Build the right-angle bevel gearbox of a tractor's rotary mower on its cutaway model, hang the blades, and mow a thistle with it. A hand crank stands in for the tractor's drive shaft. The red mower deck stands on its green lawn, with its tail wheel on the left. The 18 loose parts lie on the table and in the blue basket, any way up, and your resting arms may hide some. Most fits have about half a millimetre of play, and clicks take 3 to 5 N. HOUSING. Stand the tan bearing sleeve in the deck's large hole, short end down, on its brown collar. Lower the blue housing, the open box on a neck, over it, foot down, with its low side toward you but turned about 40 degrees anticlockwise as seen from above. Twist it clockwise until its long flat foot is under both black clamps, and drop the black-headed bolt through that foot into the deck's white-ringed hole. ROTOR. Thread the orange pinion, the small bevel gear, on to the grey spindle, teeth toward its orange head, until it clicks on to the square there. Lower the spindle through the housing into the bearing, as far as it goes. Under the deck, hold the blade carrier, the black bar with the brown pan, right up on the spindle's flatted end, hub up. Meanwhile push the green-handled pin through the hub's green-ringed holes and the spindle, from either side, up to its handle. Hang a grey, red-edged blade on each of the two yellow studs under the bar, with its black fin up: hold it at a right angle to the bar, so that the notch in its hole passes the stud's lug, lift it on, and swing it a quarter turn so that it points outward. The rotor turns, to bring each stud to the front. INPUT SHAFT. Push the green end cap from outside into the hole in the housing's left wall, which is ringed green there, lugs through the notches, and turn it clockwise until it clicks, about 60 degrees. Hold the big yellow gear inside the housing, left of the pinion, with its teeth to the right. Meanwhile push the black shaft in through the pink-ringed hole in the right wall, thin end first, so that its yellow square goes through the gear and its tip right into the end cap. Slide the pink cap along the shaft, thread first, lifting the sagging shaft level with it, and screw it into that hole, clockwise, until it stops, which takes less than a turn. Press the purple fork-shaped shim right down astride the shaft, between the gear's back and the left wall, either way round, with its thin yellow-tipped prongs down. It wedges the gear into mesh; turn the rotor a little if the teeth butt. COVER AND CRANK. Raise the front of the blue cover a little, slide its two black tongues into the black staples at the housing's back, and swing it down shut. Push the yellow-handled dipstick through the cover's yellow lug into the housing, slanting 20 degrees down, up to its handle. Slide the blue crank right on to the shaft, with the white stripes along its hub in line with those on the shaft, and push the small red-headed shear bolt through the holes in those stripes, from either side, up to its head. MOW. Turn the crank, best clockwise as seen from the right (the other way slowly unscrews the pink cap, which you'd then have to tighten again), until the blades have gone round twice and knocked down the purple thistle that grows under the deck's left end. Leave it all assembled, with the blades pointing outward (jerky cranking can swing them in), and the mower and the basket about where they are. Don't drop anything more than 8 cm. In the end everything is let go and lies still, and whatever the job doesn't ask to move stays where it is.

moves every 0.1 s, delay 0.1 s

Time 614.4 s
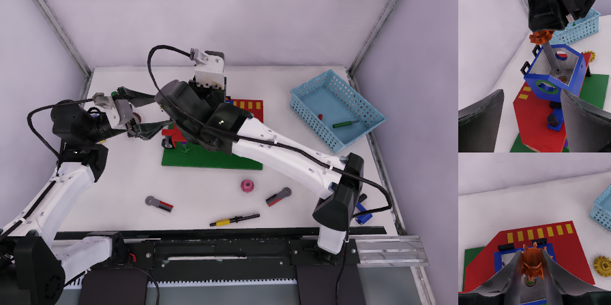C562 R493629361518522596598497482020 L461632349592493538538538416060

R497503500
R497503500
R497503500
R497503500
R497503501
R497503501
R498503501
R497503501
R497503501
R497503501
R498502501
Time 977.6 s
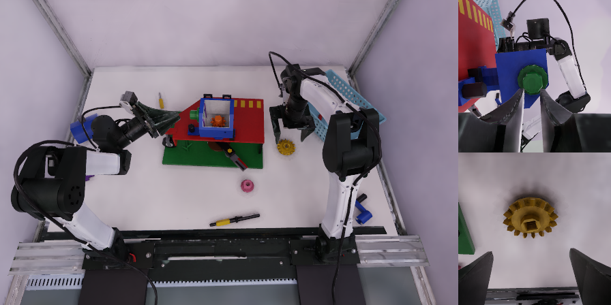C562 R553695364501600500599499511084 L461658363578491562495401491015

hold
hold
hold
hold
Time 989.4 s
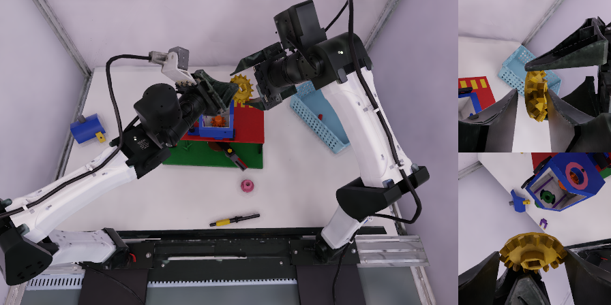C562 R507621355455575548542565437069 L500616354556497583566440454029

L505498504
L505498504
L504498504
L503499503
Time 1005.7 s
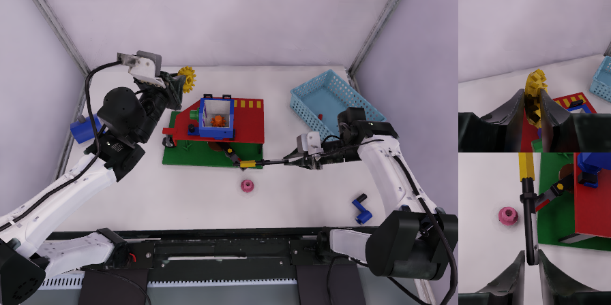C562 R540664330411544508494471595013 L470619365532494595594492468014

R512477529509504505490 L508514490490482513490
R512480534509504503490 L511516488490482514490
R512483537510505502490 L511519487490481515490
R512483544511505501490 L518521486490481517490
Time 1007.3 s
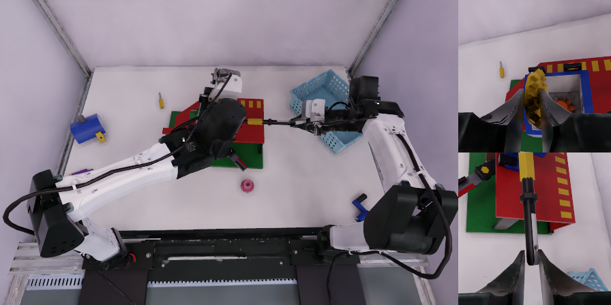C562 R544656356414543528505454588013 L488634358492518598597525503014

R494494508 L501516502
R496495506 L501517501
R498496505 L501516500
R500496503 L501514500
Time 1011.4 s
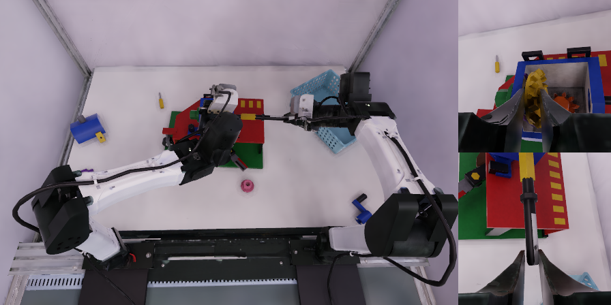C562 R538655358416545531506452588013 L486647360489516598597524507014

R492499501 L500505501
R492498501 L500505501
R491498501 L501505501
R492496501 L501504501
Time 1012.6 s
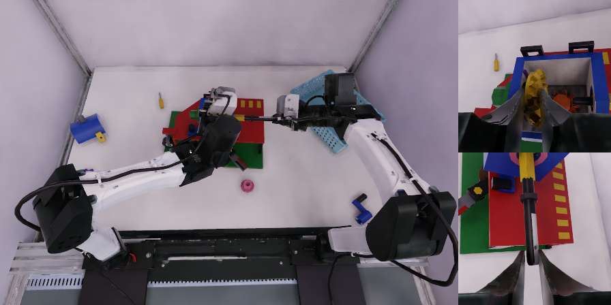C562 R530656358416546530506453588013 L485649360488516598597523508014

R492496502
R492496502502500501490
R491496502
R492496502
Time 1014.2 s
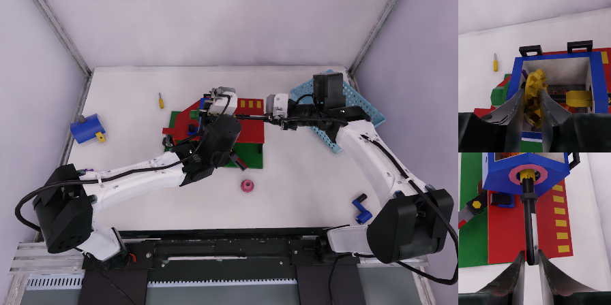C562 R525655359416545530506452588013 L486649361489516598597523507014

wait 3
R496499500499500500490
R493499499498501499490
R492499499
R492498501498501499490
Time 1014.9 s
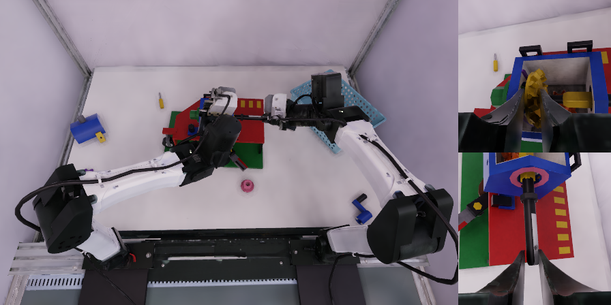C562 R523655358416546530506453588013 L486649361489516598597524507014

R493497501497502500490
R492497501497501500490
R493496501 L501499499
R495496501 L501499499
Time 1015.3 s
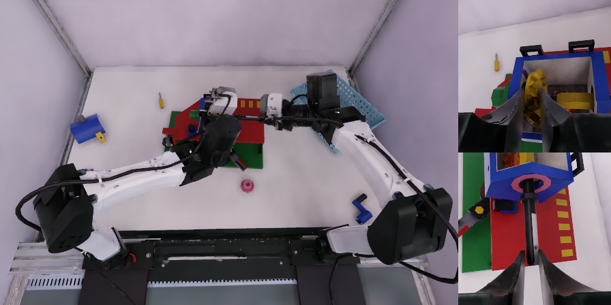C562 R521655358417546530507455589013 L485650361489516598597524507014

R497496502 L501498499
R498496502
R498496502
R498496502
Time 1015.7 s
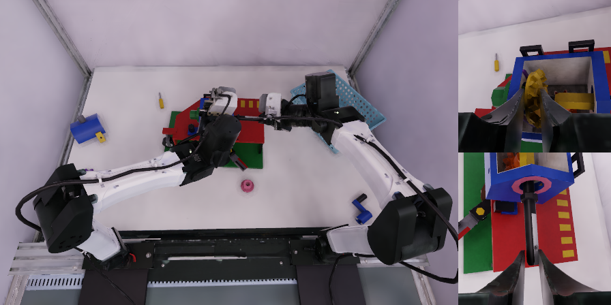C562 R521655358417547530507455589013 L485650361489516598597524507014

R498497502
R499499501
hold
hold
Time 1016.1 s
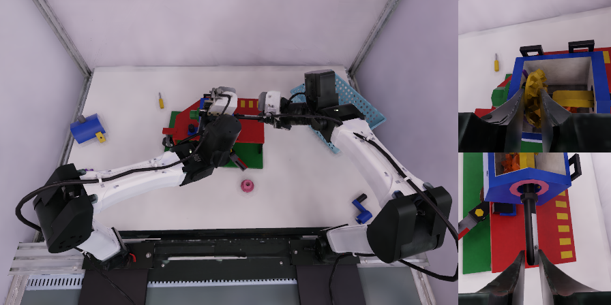C562 R521655358417547530507455589013 L485650361489516598597524507014

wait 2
R497500501
R494500502
R493500502500499500490
R491499502
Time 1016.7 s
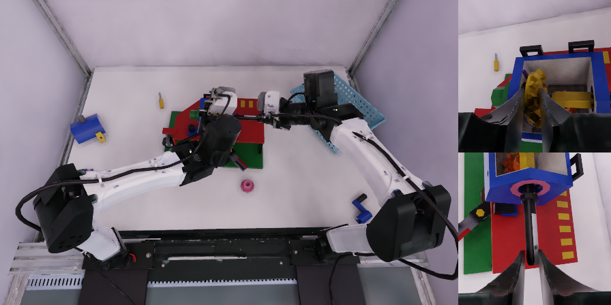C562 R520655358417547529506456590013 L485650361489516598597524507014

R491498503
R491498502
R491498502
R490498502
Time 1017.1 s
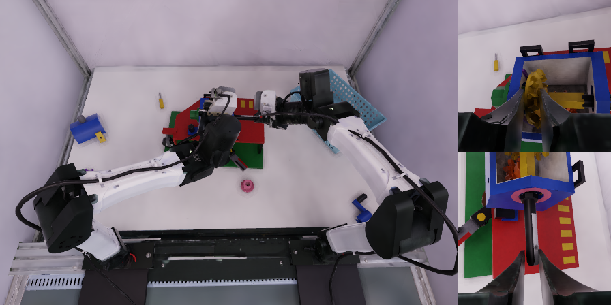C562 R518655358417548529506457590013 L485650361489516598597524507014

R489499502
R488499502
R488499502
R488500502
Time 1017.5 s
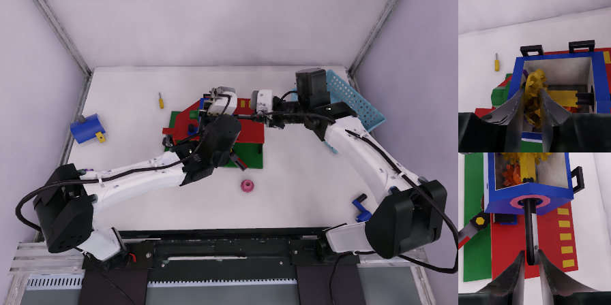C562 R516655359417548529506457590013 L485649361488516598597524508014

R489500502
R490500502
R491499499501498502490
R491498497501497502490
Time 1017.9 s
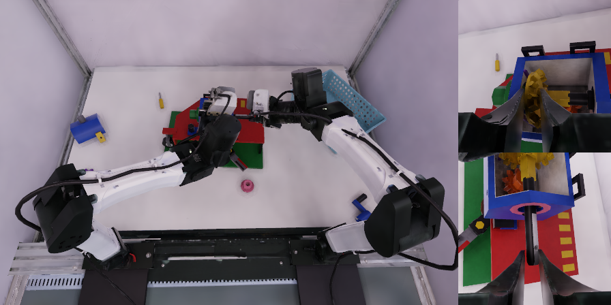C562 R514655359417548529506456590013 L485649361488516598597524508014

R490497496501496503490
R488496494501495504490
R486495492501494504490
R485494491500493505490
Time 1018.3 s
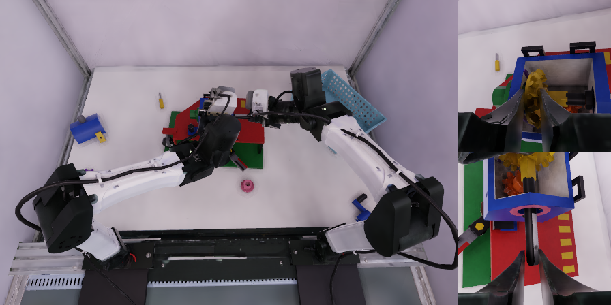C562 R513655359417547529506456590013 L485649361488516598597524508014

R484493489500492505490
R482492487500491506490
R480491486500490506490
R478491484500489507490
R476490482500488508490
R474489481500487508490
R475489481500487508490
R475489481500487508490
R475489481500487508490
R475489481500487508490
R475489481500487508490
R475489481500487508490
R475489481500487508490
R475489481500487508490
R475489481500487508490 L499500500501499501514
R475489481500487508490 L500500500501499500506
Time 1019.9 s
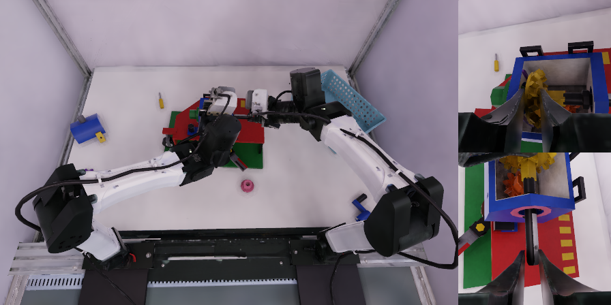C562 R513655359417547528506457590013 L485649361489516598597524507014

R475489481500487508490 L500500500500500501505
R475489482500487508490
R475489482500487508490
R475489482501487508490
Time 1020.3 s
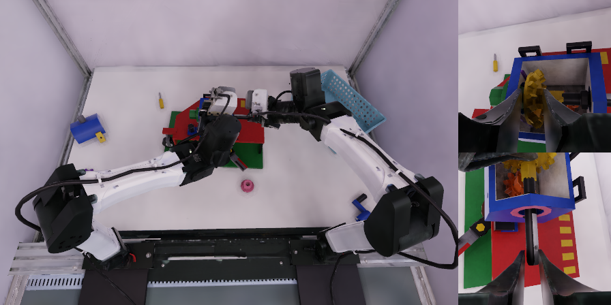C562 R513655359417547528506457590013 L486649361489516598597524507020

R475489482500487508490
R475489482500487508490 L500500496500500500500
R475489482501487508490 L502499493500500499500
R475489482501487508490 L502499491
R475488482501487508490 L502499489500500498500
R475489482501487508490 L501499488
R475489482501487508490 L499499487500499499500
R475489482501487508490 L498501487
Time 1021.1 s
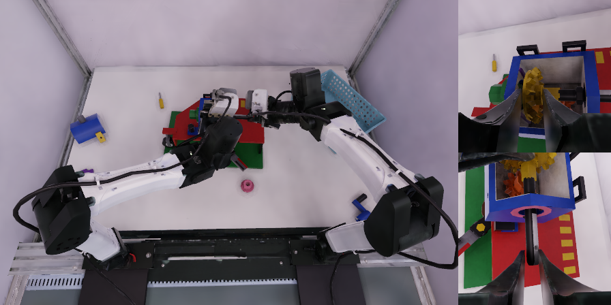C562 R513655359417547528506457590013 L487648359490515598597522506020

R475489482501487508490 L498504489
R475489482501487508490 L497506492
R475489482501487508490 L496507495
R475489482501487508490 L496508496
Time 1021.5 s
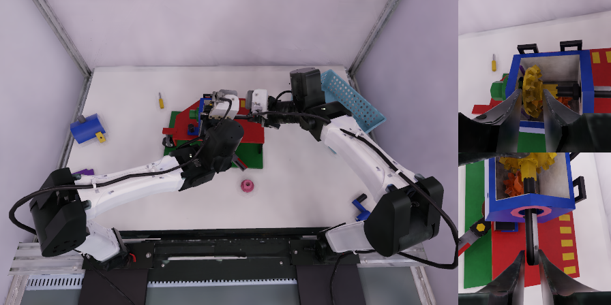C562 R513655359417547528506457590013 L487647357490514598597521507020

R475489482501487508490 L496507496
R475489482501487508490 L496507496
R475489482501487508490 L497507496
R475489482501487508490 L497506497
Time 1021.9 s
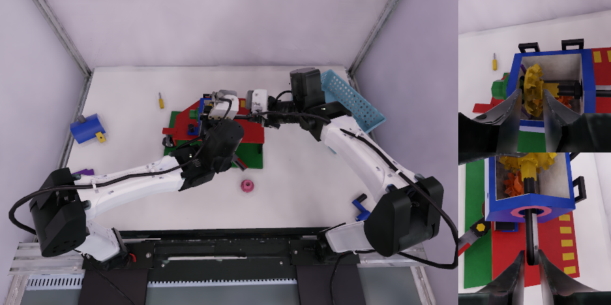C562 R513655359417548528506457590013 L487647356489515598597521507020

R475489482501487508490 L498506497
R475489482501487508490 L499506499
R475489482501487508490 L499503499
R475489482501487508490
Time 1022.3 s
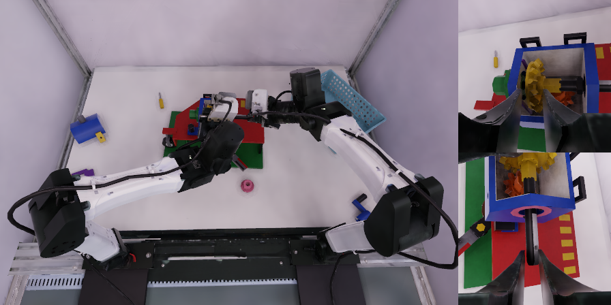C562 R513655359417548528506457590013 L486648356489516598597522507020

R475489482501487508490
R475489482501487508490
R475489482501487508490
R475489482501487508490
R481491486500490506490
R487494491500493504490
R493497495500496502490
R497499498500499501490
R498500500500499500490
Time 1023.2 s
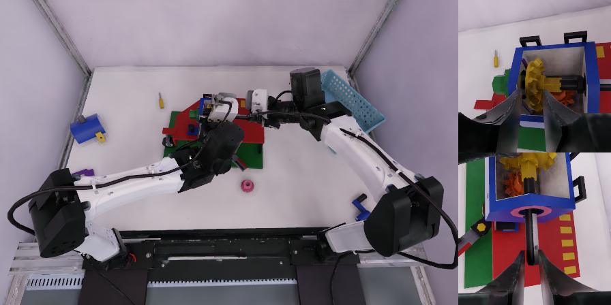C562 R513655359417548528506457590013 L486648356489516598597523507020

R498500500500499500514
R498500500500499500512
R498500499500499501511
R498500499
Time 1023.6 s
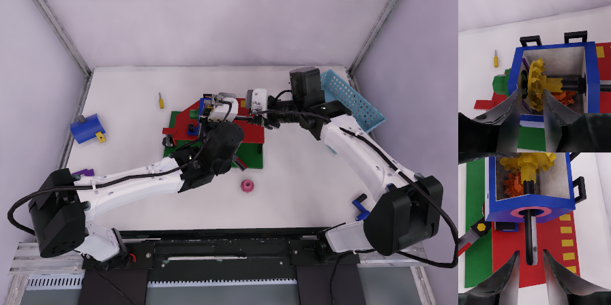C562 R513655359417548528506458590025 L486648356489516598597523507020

hold
hold
R503500499501500500500
R507499499
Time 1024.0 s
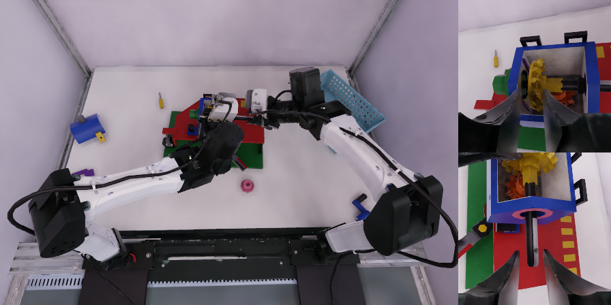C562 R512655358416548527505458590025 L486648356489516598597522507020

R510499498502500499500
R512499498
R513498497
R515497496500501499500
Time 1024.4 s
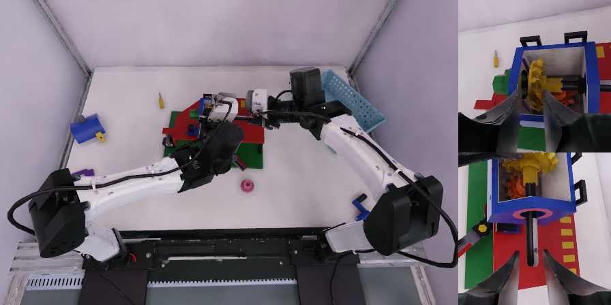C562 R513655358416547527505457590025 L486648356489516598597522507020

R515496495
R512495495
R509494495
R506494496
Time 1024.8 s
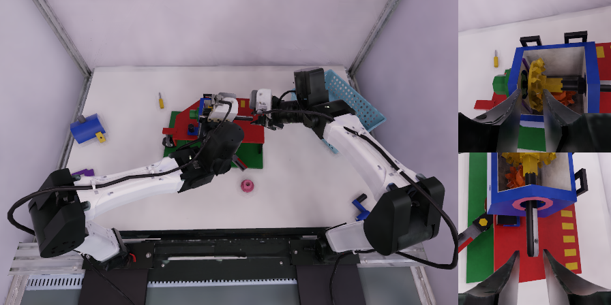C562 R515655358416548526505459591025 L486648356489516598597522507020

R506493496
R506493497
R506493497
R505494498
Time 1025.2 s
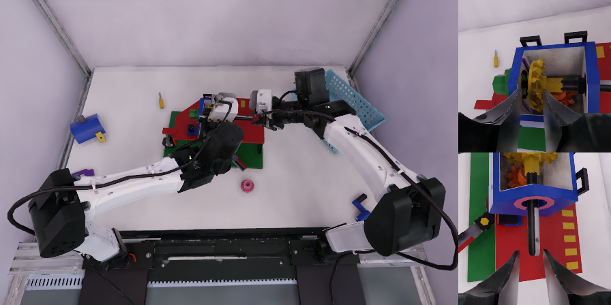C562 R516655358416548527505458591025 L486648356489516598597522507020

R503497499
R501500499
R501502500
R500502500
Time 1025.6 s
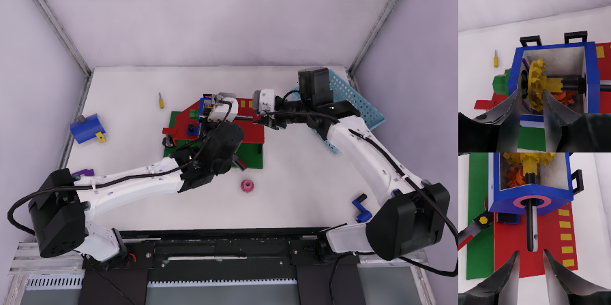C562 R517653357416548527505457590025 L486648356489516598597522507020

hold
hold
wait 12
R513500497500501498523 L497497491499502500500
R526499493501502496523 L494493482498503500500
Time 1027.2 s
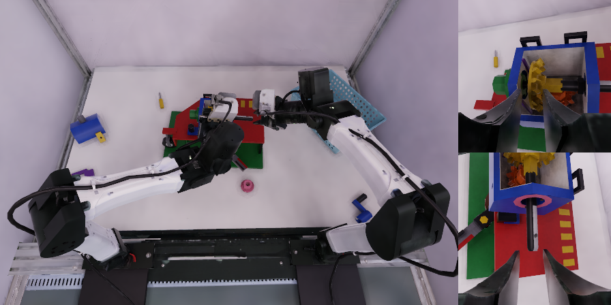C562 R517653357417548527505457590030 L486648356489516598597522507020

R524497480503500492518 L482486482498505499500
R516493467506497489500 L471480487497507498500
R504492456507494487500 L462481495496508498500
R501499462505495488500 L471489500496508500500
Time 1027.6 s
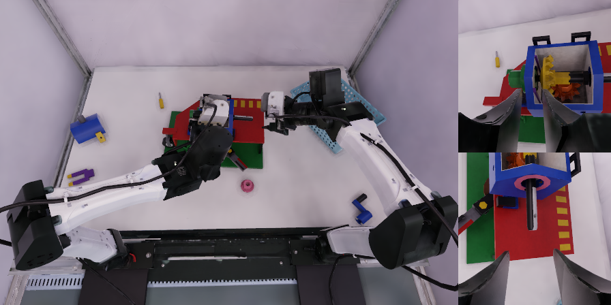C562 R522649352419550531502451587048 L480640349495515599599517502020

R505508461504496484500 L474494509496511497500
R509514459505497479500 L479500514496516494500
R509515467503498482500 L487507513495515497500
R507521470502496479500 L493505518496517492500
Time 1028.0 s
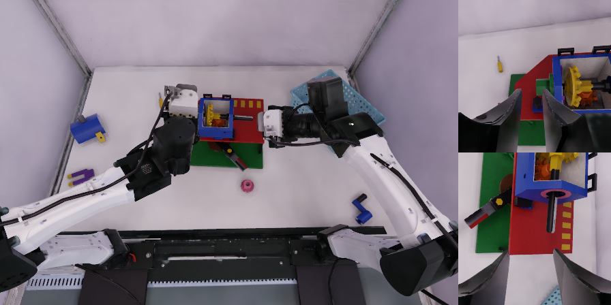C562 R521647340424558529490445583048 L468636352502515599600509497020

R507530478500496477500 L503506523496521489500
R503542481497494472500 L503514533495525487500
R499545481497493471500 L499514540496526485500
R501547486497493470500 L500506536499530483500
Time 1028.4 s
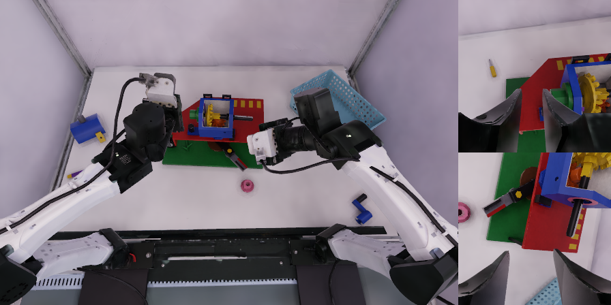C562 R520654334434571525473447580048 L461638361516518597599499484020

R501544489498493470500 L501502532501532482500
R502544490498493470500 L495501524503534483500
R502544491499492470500 L490498516505535484500
R503539492500492471500 L484497503508535487500
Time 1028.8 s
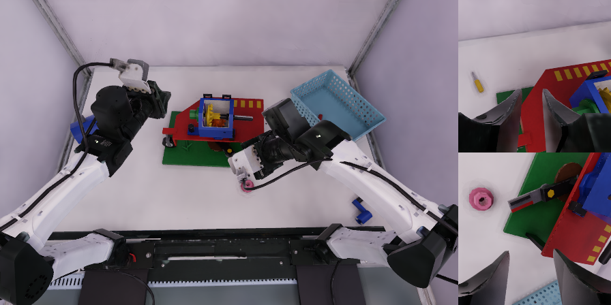C562 R517666329452586517453459578048 L452640371537513592592484465020

R504534493501492473500 L481495492510534489500
R505526495502493477500 L487495486510531492500
R506522495503493479500 L489497477511528494500
R505519496503493480500 L489501470512526497500
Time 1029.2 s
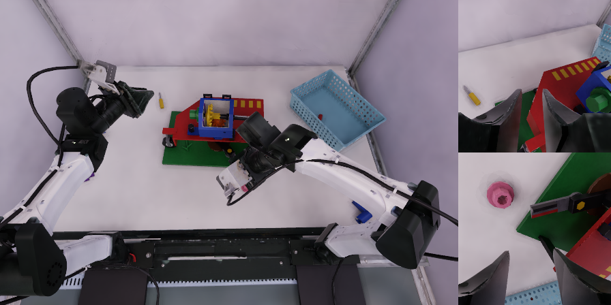C562 R516676327469594513439470573048 L442638370556501583581479446020

R504519495503492480500 L484506465512523498500
R504521493503491479500 L484507460513519501500
R504519493504490479500 L489503457514517502500
R504515494504491481500 L495501459514515503500
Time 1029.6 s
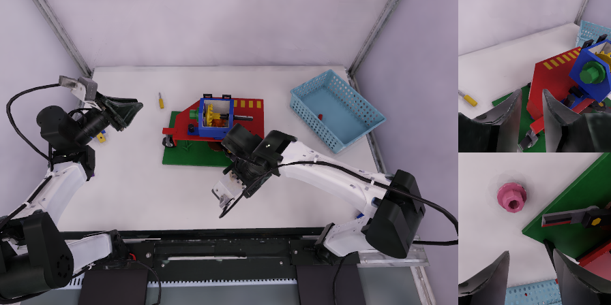C562 R514682324483598513429479567048 L435643360566493575573483434020

R505514495504491481500 L498500463513512504500
R506512496504492482500 L499501470510510505500
R506510496505492483500 L499504474507508504500
R506507497504492485500 L498505479505506504500
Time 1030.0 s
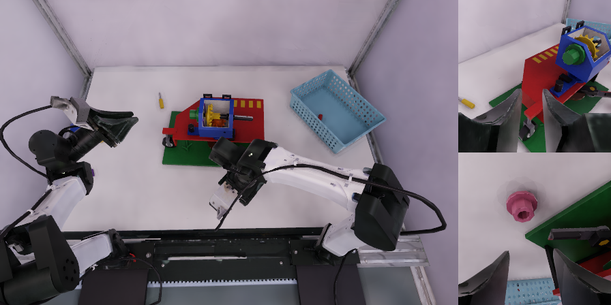C562 R514688322495599514421488561048 L435643350573487567567494426020

R506503499504494488500 L498506486502504502500
R507503499504494488500 L498507489501503502500
R507503499504494488500 L498506490500503501500
R506504497504493487500 L497508490
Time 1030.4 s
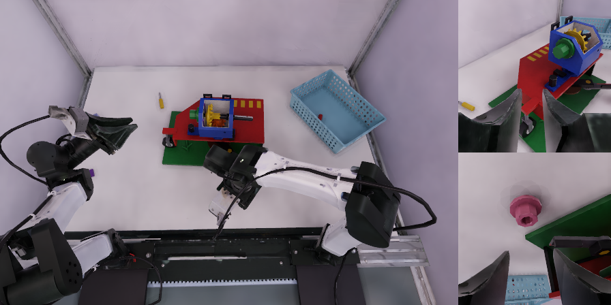C562 R513689321501599516418492556048 L435644346575486565565500424020

R506505497503493486500 L496509491499502501500
R507505497503493486500 L497509491
R507503498503494487500 L497508492
R507499500503495490500 L497507494
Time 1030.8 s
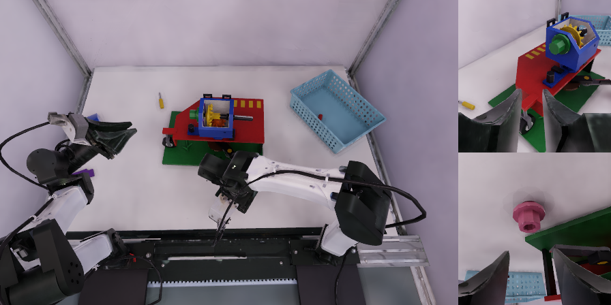C562 R513692319507598518414497552048 L435645344576485564565502424020

R507497501503497492500 L497506497
R507495502503498493500 L497506499497501500500
R507496502502498493500 L497507500496501499500
R507496501502498494500 L497507501496501499500
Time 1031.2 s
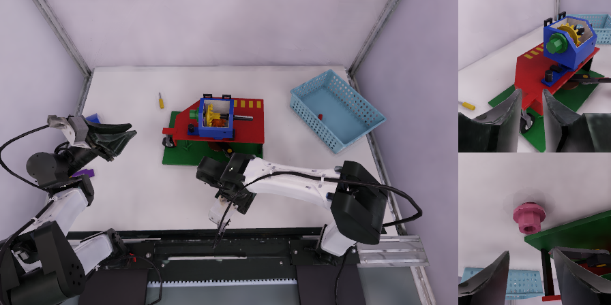C562 R513692320509598519414498551048 L435645343576485563564504423020

R506497501502498494500 L496507501496501499500
R506498500501498496500 L497507501496501499500
R504499500501499497500 L498507502496500499500
L499504501
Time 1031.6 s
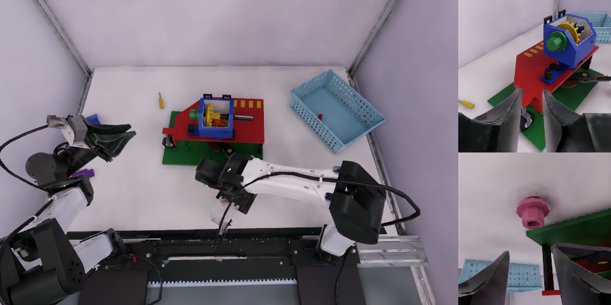C562 R514691320514597521413502549048 L434646343576486563564502423020

L500502501
hold
hold
hold
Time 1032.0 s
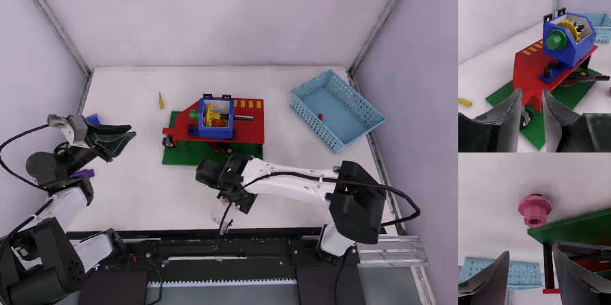C562 R515691320514597521413502549048 L434647343576487563564500423020

hold
hold
L500498500
L500498500
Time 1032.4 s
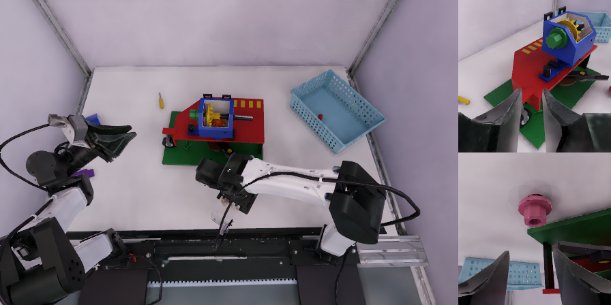C562 R515691320514597521413502549048 L434647343576487563564499423020

L500497500
L500498500
L500498500
hold
hold
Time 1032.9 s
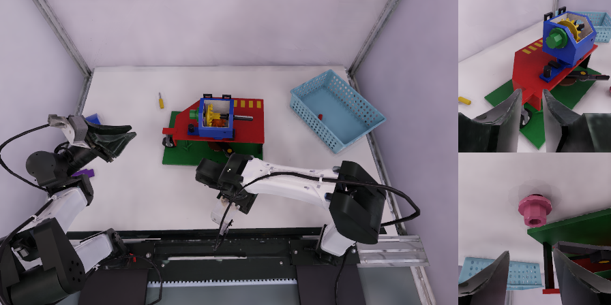C562 R515691320514597521413502549048 L434647343576487563564500423020

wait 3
R500511502
R501518504501501501500
R501523505
R503525504
R503522504
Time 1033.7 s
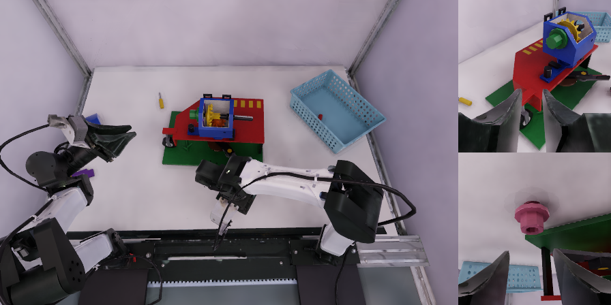C562 R514696320514597522413501549048 L434647343576487563564501423020

R503519504
R503517504
R505515504
R505515504501500499500
